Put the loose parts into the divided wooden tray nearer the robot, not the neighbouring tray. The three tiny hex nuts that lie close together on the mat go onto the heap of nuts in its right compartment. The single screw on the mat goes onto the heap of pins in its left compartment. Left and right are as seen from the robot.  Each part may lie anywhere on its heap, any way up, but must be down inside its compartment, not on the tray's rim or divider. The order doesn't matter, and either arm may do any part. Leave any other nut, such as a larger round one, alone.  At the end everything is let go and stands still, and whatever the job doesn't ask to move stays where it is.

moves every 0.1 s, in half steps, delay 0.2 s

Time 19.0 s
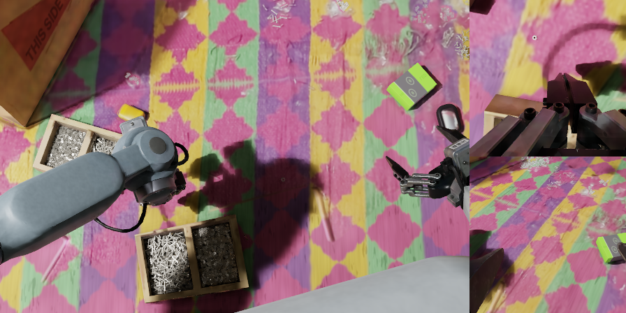C575 R571738321459557571586500551102e633647197 L466786304499600499592501538002e407663255

hold
L508490492
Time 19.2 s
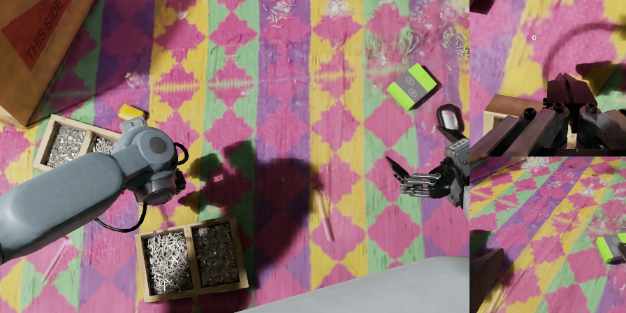C575 R571738321459557571586500551102e633647197 L466786304499600499592501538002e406663255

L516480483
L532476468
L540476458
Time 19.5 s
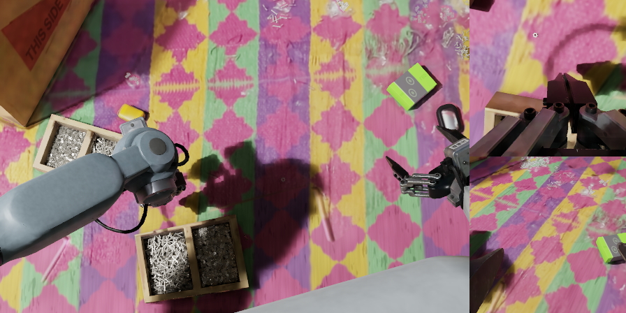C575 R571738321459557571586500551102e633647197 L468783301499600499592501539002e406663255

L549484448
L547492445
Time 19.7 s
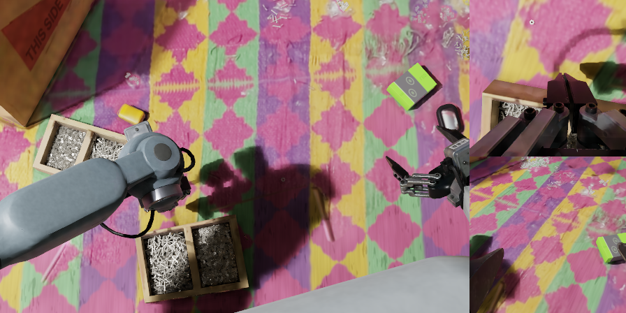C575 R571738321459557571586500551102e633647197 L471782298499600500592501539002e406663254

L548498443e509526479
L550498444e511528480
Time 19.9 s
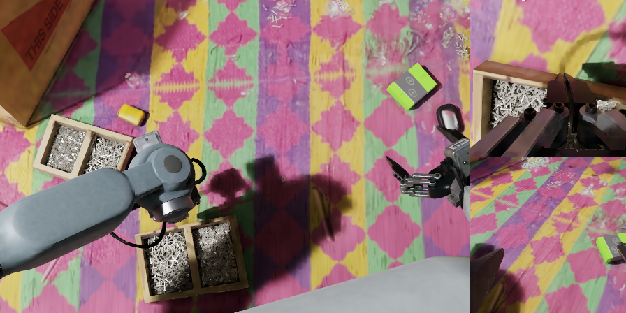C575 R571738321459557571586500551102e633647197 L475781293499600500592501539002e406665253

L554500445
L551502448
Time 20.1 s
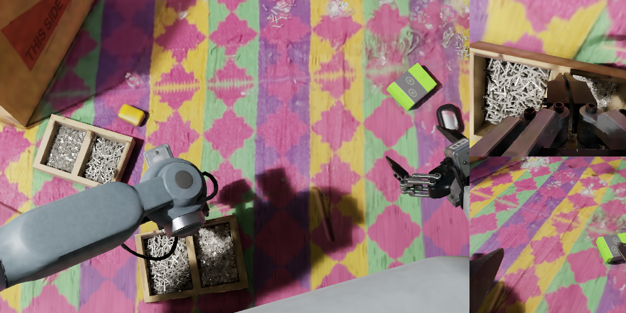C575 R571738321459557571586500551102e633647197 L479781288499600500592501539002e407667251

L542522452
L534538459
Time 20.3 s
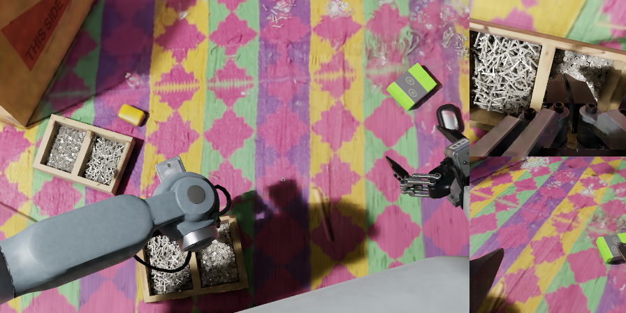C575 R571738321459557571586500551102e633647197 L484781283499600500592501539002e409669250

L518544475
L505542489
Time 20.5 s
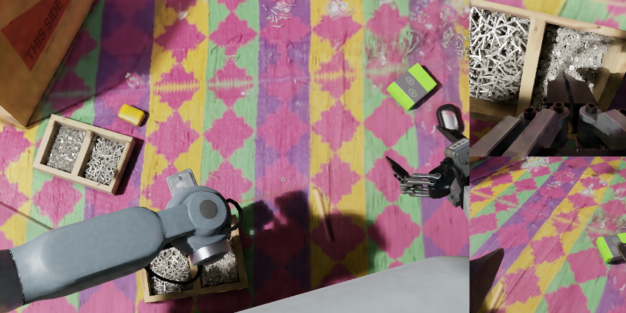C575 R571738321459557571586500551102e633647197 L488784279500600500592500538002e411672250

L496528499500498500514
L496514499500500500510
